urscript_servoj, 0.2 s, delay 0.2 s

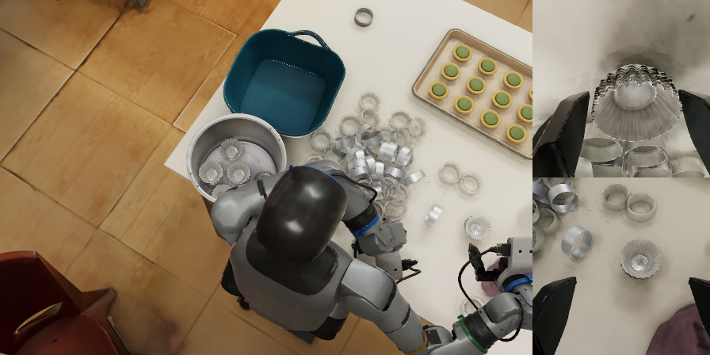R joints 5 -54 -49 -2 11 47 86, 220 -343 119, 67 41 -62, 47 -88 -7, 82. L joints -123 -21 -98 15 -54 58 -49, 140 -127 25, 9 9 -99, -66 75 1, 63. Camera -187 -41 1183, 29 15 -94, 47 -88 0
servoj([0.0928, -0.9467, -0.8522, -0.0381, 0.1978, 0.8125, 1.5047]) # right
rq_move(0) # right
servoj([-2.1507, -0.3655, -1.7123, 0.2660, -0.9432, 1.0083, -0.8631]) # left
rq_move(58) # left

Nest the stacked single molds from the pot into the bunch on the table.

servoj([-2.3186, -0.1815, -1.6373, 0.1779, -0.9305, 0.9526, -1.0072]) # left
rq_move(55) # left
